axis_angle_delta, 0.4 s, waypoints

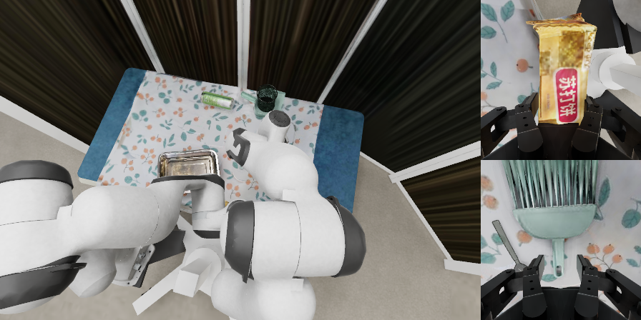R 448 -145 60, -14 16 -98, -80 -60 2, 44. L 193 -150 77, 0 -1 -100, -94 34 0, 54. Camera 151 -162 1025, 28 7 -96, 24 -97 0

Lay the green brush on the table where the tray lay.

right position: 0.2 0.3 -3.2; rotation: 0.65 -0.72 0.22 0.8; gripper: 4.4
left position: 3.4 6.1 5.9; rotation: 0.02 0.02 1.00 11.6; gripper: 1.4
